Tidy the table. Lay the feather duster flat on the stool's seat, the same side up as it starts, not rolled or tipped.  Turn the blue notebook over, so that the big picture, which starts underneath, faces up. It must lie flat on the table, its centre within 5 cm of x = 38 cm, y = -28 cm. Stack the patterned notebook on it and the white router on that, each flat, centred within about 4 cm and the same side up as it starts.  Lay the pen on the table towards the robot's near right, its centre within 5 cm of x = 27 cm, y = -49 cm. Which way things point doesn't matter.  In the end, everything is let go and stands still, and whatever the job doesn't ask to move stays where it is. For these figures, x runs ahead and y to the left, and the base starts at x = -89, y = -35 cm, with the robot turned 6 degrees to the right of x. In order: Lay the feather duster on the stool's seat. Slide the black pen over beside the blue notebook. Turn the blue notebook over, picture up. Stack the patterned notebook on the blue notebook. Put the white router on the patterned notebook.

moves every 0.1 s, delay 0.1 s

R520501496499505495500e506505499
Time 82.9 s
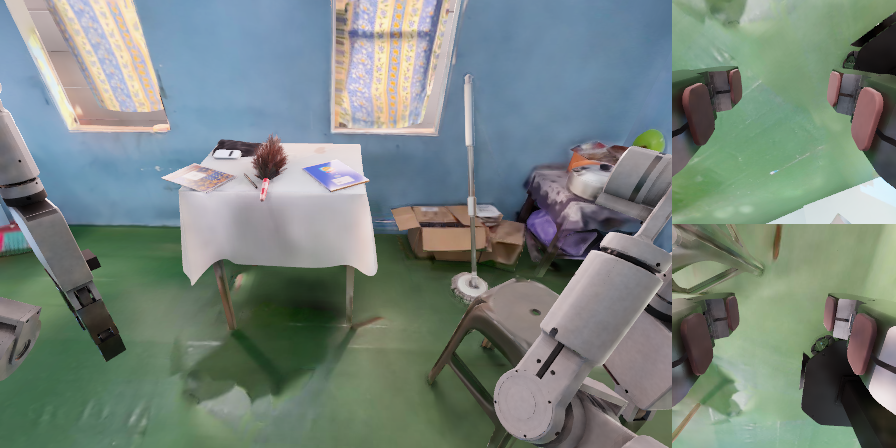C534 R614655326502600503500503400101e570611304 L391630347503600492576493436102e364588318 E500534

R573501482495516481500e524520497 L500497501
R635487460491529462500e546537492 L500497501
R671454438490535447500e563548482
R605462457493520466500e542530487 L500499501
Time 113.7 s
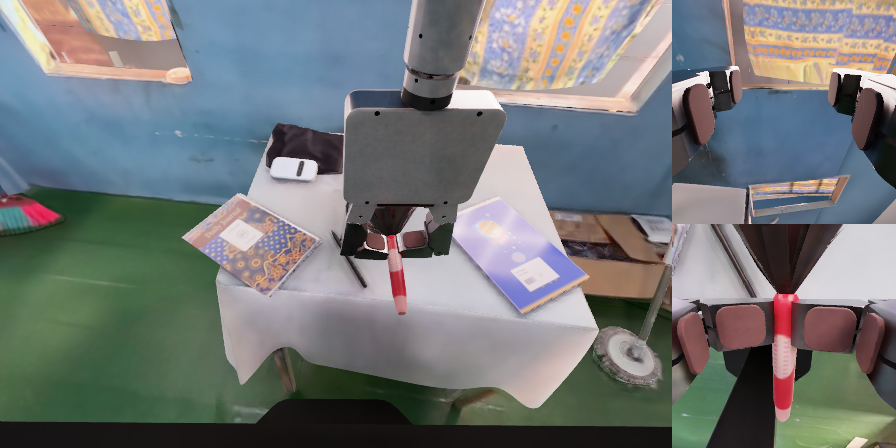C550 R521603322500600499600500497000e600492301 L291593399526483595495402483102e309559253 E500550

R500486500
R499485501
R499491501
R500497500
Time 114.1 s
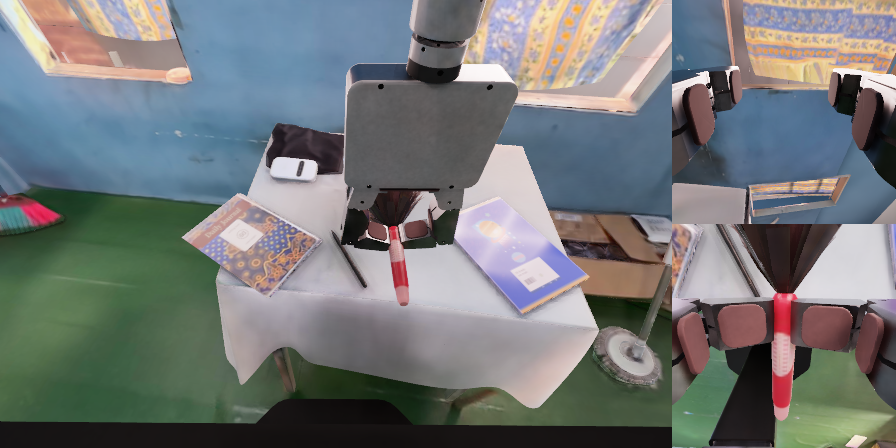C550 R521597323500600500600500497000e600491299 L291593399526483595495402483102e309559253 E500550

hold
hold
hold
hold
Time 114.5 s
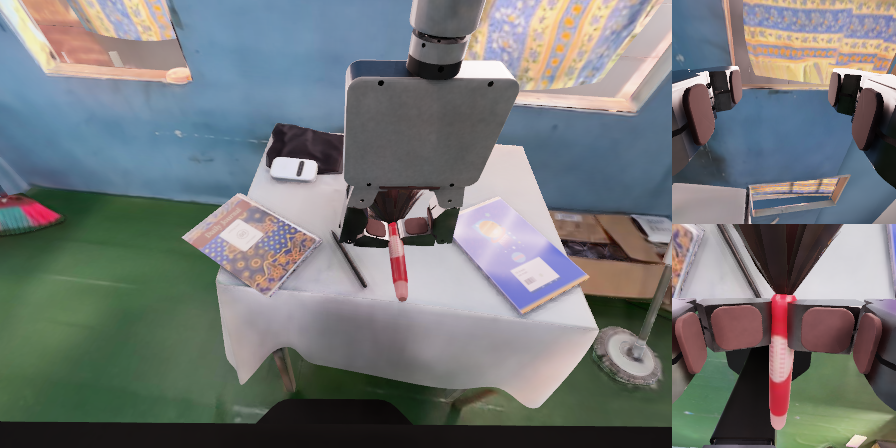C550 R521597323500600500600500497000e599490299 L291593399526483595495402483102e309559253 E500550

R503501503500502500500e502499499
R513504510501505499500e507497497
R529507519502510497500e512494494
R543509527502515496500e518491491
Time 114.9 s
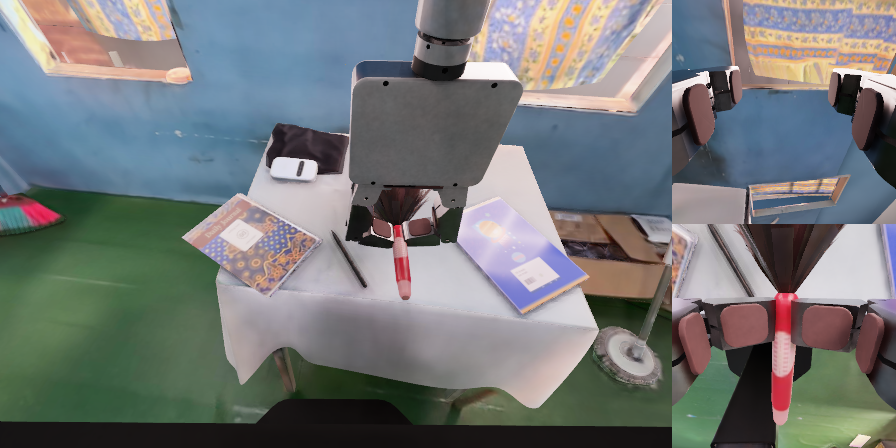C550 R524598325501600500600499492000e601489298 L291593399526483595495402483102e309559253 E500550

R556510533502519496500e523488487
R570510537503523496500e528487483
R581509537504526496500e531486481
R591507535504529497500e533486477
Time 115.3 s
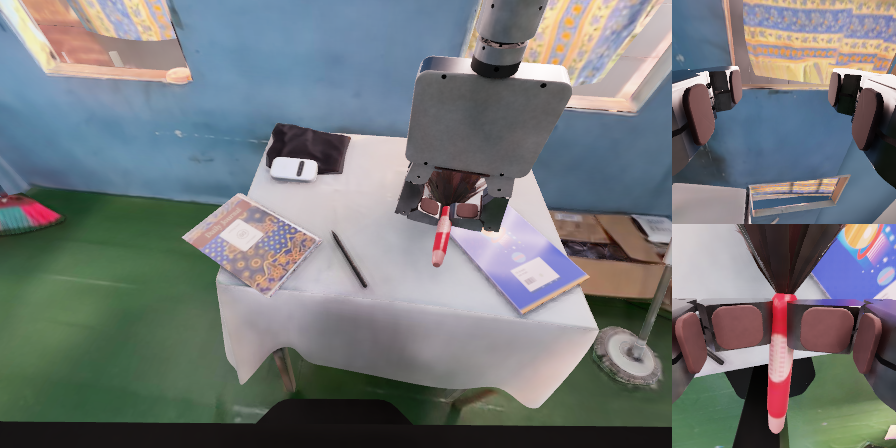C550 R550602339507600503593494462000e611485292 L291593399526483595495402483102e309559253 E500550

R598506530504531497500e534486474
R603504524504532498500e533488472
R601504515504531499500e532489471
R603504507504532499500e531491470
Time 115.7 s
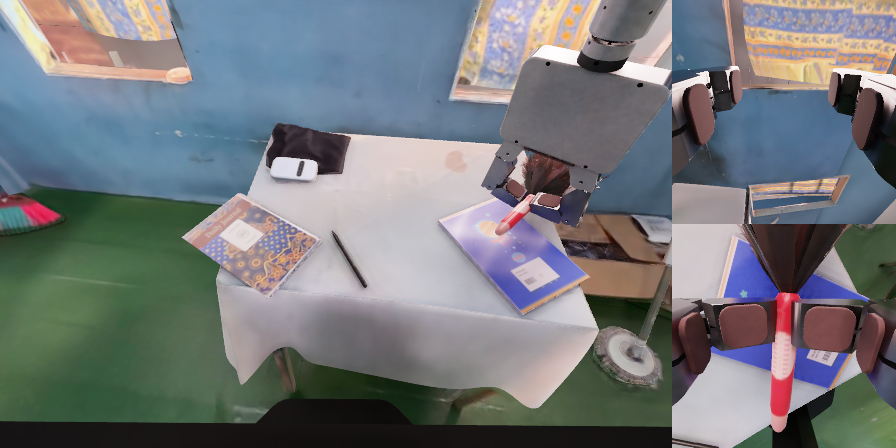C550 R591605351512599504566495425000e625479281 L291593399526483595495402483102e309559253 E500550

R596504499504530500500e529493470
R589504493503528501500e527495471
R581505487503526502500e524496472
R569505485503523502500e520497474
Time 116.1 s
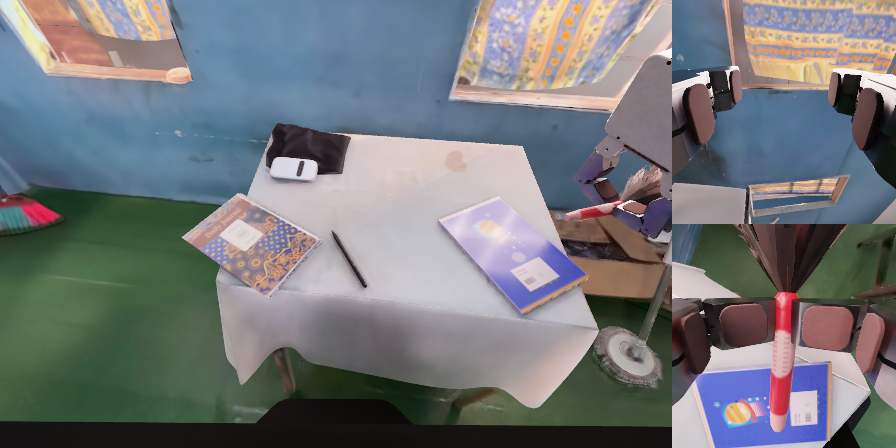C550 R630607349513599503528500404000e636476270 L291593399526483595495402483102e309559253 E500550

R555504485502519501500e516498479
R540504487502514501500e511499485
R523503491501508501500e507499490
R509501497e503500497
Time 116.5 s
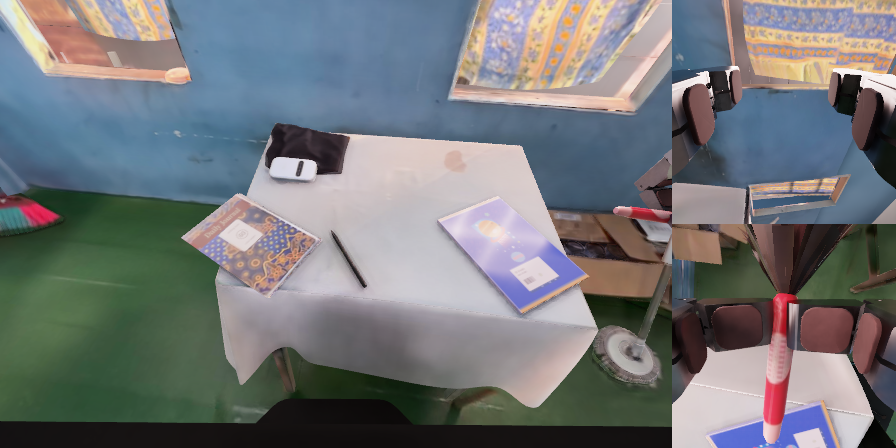C550 R651609344513599503504503400000e642476262 L291593399526483595495402483102e309559253 E500550

hold
hold
hold
hold
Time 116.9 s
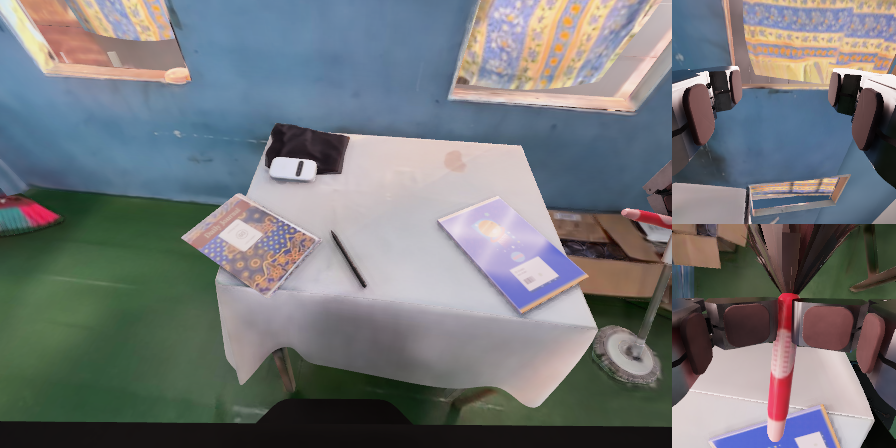C550 R652609343512599503502503400000e643476261 L291593399526483595495402483102e309559253 E500550

hold
R504500498500501500500e500499498
R516502493501505500500e504499494
R531505487501511500500e508500488
